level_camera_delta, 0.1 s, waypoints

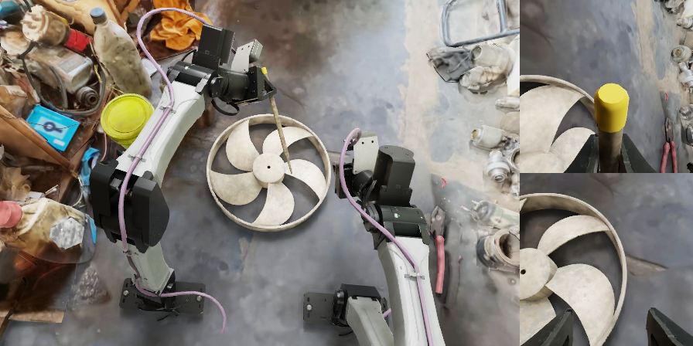R 201 696 308, -18 66 73, 98 7 18, 42. L 30 649 471, 73 61 31, 69 -67 -28, 10. Camera 898, 1 92 38, 100 -1 0

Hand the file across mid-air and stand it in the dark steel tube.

R535516481481505500504 L471456507507498504490
